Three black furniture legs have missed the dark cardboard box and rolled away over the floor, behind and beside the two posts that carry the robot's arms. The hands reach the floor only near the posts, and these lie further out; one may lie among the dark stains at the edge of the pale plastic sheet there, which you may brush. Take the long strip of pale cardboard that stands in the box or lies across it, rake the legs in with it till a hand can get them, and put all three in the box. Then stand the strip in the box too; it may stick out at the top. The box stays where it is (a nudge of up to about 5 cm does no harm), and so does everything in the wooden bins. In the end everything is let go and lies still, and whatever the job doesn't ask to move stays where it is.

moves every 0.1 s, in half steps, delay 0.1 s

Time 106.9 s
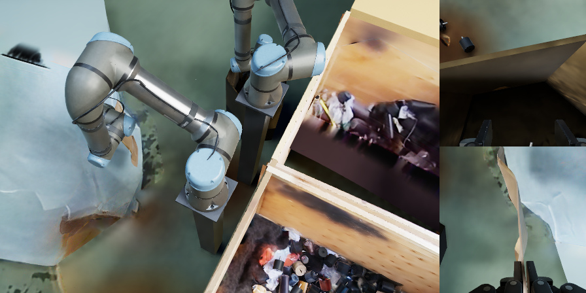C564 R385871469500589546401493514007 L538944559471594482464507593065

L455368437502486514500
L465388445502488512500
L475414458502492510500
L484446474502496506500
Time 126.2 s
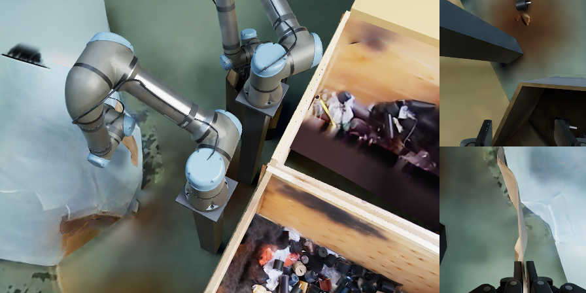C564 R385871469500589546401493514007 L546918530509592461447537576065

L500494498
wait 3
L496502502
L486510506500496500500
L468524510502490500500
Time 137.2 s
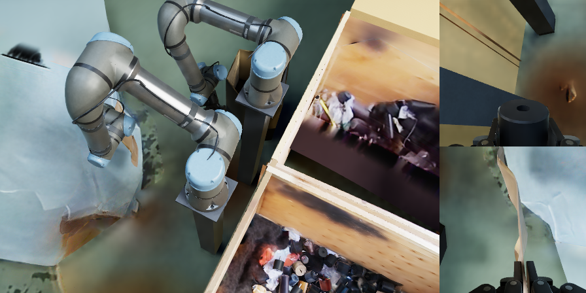C564 R385871469500589546401493514007 L503936490530570435421556524048

L502500500
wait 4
L502498506500502500490
L508494522500510500490
L515484546502518500490
L527476572504528500490
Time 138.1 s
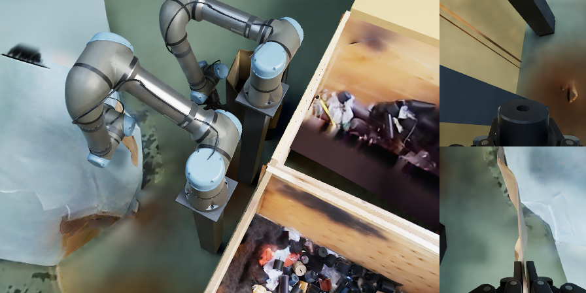C564 R385871469500589546401493514007 L504936492528569434422556526048

L543468591504534500490
L563462601504540500490
L581456603502544500490
L599454601504548498490
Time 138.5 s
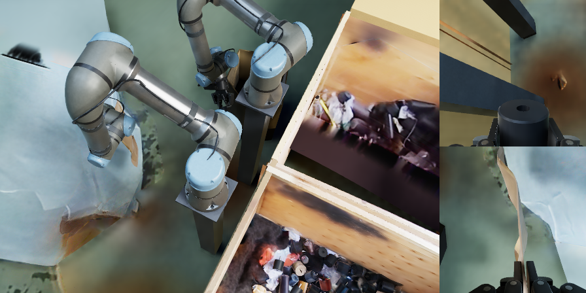C564 R385871469500589546401493514007 L513930508513571431429556544048

L613452592502548498490
L623452580504546498490
L627452562502544498490
L621456544502540498490
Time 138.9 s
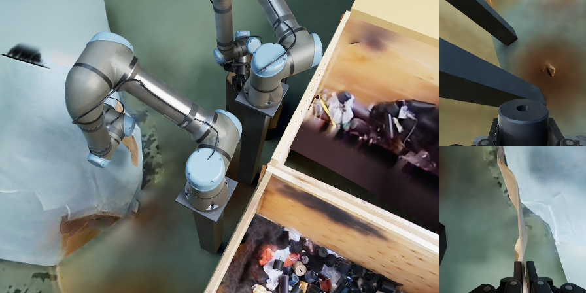C564 R385871469500589546401493514007 L533922525493572431446555564048

L606462528502534498490
L582472515502524498490
L552482509502516500490
L524492504500506500490
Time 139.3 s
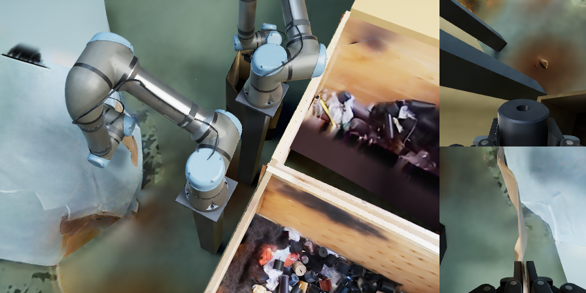C564 R385871469500589546401493514007 L551915530481573435461555574048

L506496502
hold
hold
hold
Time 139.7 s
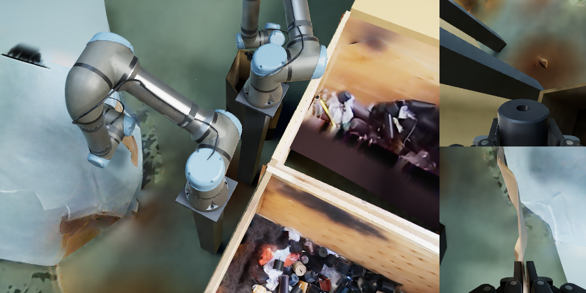C564 R385871469500589546401493514007 L553915530479573435462555574048

L498508506
L498532522502504500490
L495566544506506500490
L493602562508510500490
L491632574512510498490
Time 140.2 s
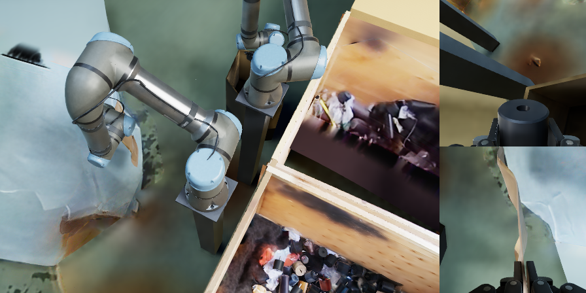C564 R385871469500589546401493514007 L552922535478575437464553576048

L493656582514512498490
L495670580514512498490
L495678576514514500490
L497680564516516500490
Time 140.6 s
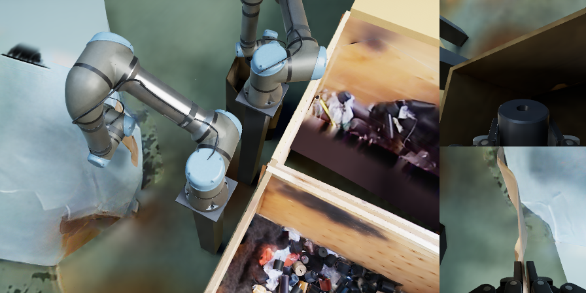C564 R385871469500589546401493514007 L551949551474580446470546583048

L497676552516516500490
L499666540516514500490
L500648526514514500490
L502628514512512500490
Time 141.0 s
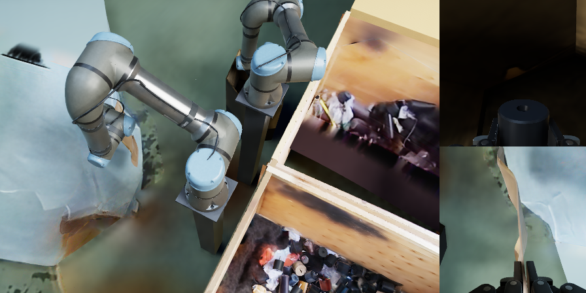C564 R385871469500589546401493514007 L550980561470585457478537590048

L502604506510510500490
L502578500506508500490
L502548496504506500490
L502522494
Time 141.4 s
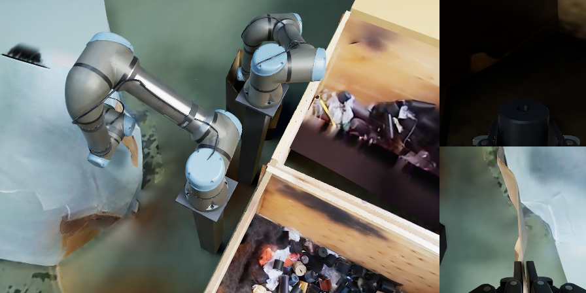C564 R385871469500589546401493514007 L550998563467588464483532593048

L502508494
L502502496
L500502496
L500502494
L500502494
L500502496
hold
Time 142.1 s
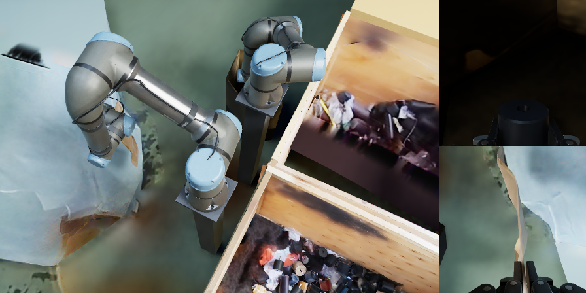C564 R385871469500589546401493514007 L551999563467588465484531594048

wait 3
L500502500
L500504500
L500510500
L500514500
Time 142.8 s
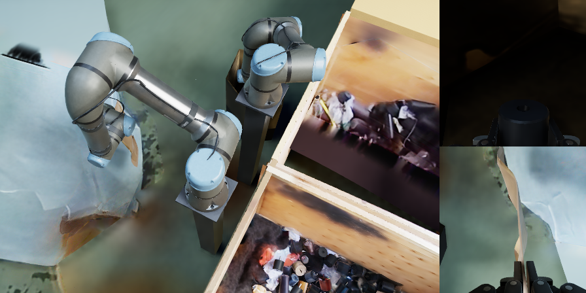C564 R385871469500589546401493514007 L551999562467588465484531594048

L500520500
L500522498
L500516500
L500514500
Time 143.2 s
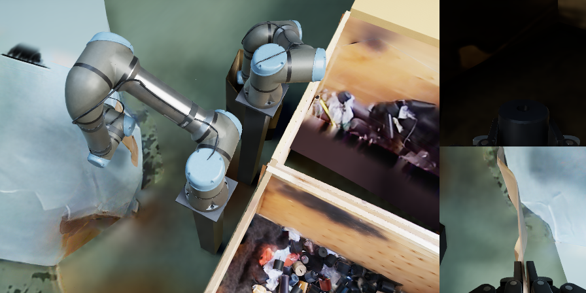C564 R385871469500589546401493514007 L551999562467588465484531594048

L500512500
L500512500
L500508498
L500504500500498500518
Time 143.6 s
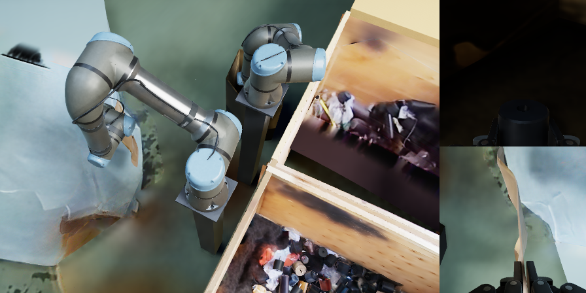C564 R385871469500589546401493514007 L551999562467588465484531594048

L500502500500498500518
L500500500500498500518
L500500500500500500510
hold
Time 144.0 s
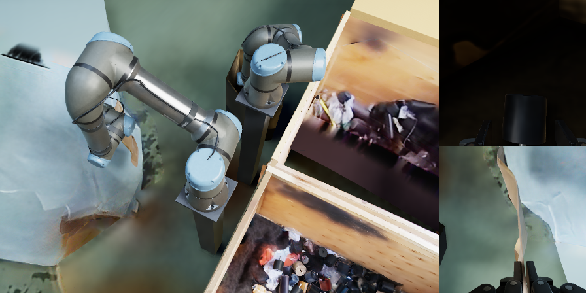C564 R385871469500589546401493514007 L551999562467588465483531593066

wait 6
L504494502
L506488506
L508478510
L508474518
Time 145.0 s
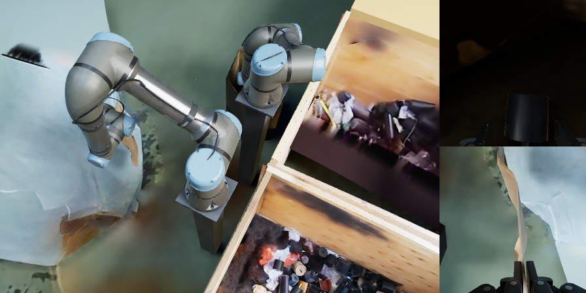C564 R385871469500589546401493514007 L551999562467587464483532593065

L510474516
L508478516
L506486512
L502492510
